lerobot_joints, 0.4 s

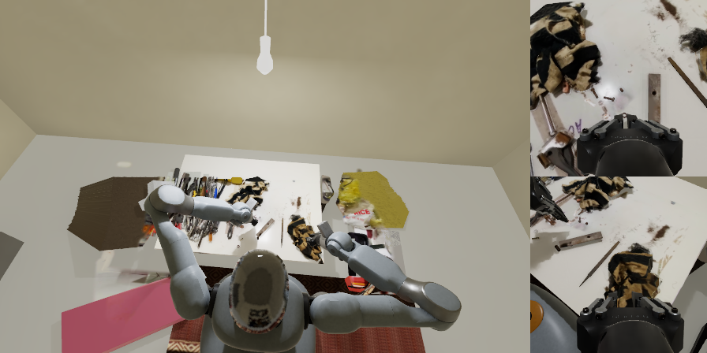R joints 43 6 -100 132 91 -41 17, 377 -210 135, 40 30 -87, 59 -81 0, 24. L joints -42 -60 107 -107 -131 20 -30, 474 75 50, 29 -17 -94, -54 -84 -1, 8. Camera -120 -14 1376, 56 3 -83, 8 -100 1
{"right_j1.pos": 43.4, "right_j2.pos": 6.1, "right_j3.pos": -99.8, "right_j4.pos": 132.0, "right_j5.pos": 90.9, "right_j6.pos": -41.4, "right_j7.pos": 16.9, "right_grip.pos": 24, "left_j1.pos": -41.6, "left_j2.pos": -60.1, "left_j3.pos": 106.9, "left_j4.pos": -106.8, "left_j5.pos": -131.4, "left_j6.pos": 20.2, "left_j7.pos": -29.6, "left_grip.pos": 8}

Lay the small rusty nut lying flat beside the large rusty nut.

{"right_j1.pos": 43.4, "right_j2.pos": 6.1, "right_j3.pos": -99.8, "right_j4.pos": 132.0, "right_j5.pos": 90.9, "right_j6.pos": -41.4, "right_j7.pos": 16.9, "right_grip.pos": 24, "left_j1.pos": -42.4, "left_j2.pos": -55.4, "left_j3.pos": 108.6, "left_j4.pos": -118.0, "left_j5.pos": -133.3, "left_j6.pos": 12.6, "left_j7.pos": -37.4, "left_grip.pos": 0}
